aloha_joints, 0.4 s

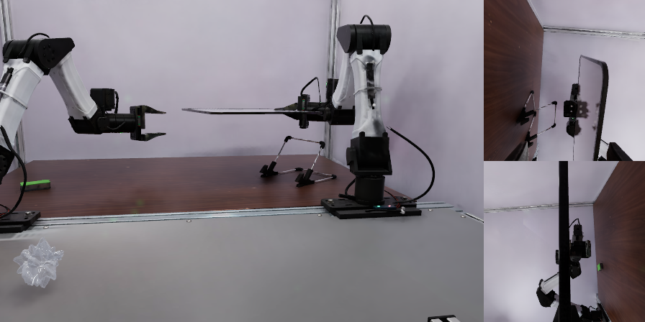R joints -7 104 43 63 -72 95, 400 -291 199, 43 90 1, -4 3 -100, 4. L joints -23 125 70 52 46 -91, 459 70 159, 36 -93 -5, 8 -2 100, 60. Camera -802 14 270, 97 -15 -18, -15 -99 0
[-0.409, 2.187, 1.214, 0.903, 0.795, -1.584, 0.65, -0.130, 1.823, 0.757, 1.097, -1.257, 1.657, 0.05]

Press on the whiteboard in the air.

[-0.424, 2.182, 1.254, 0.944, 0.824, -1.603, 0.65, -0.131, 1.825, 0.762, 1.096, -1.252, 1.649, 0.00]
